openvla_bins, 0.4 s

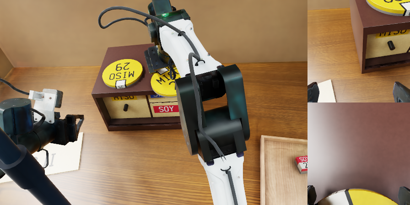R 42 -113 797, 3 19 98, 97 -25 2, 75. L -229 40 716, 31 -31 90, 95 8 -30, 70. Camera 700, -16 -69 -71

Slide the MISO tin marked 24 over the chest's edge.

122 111 116 149 123 127 155 128 128 128 128 128 128 237
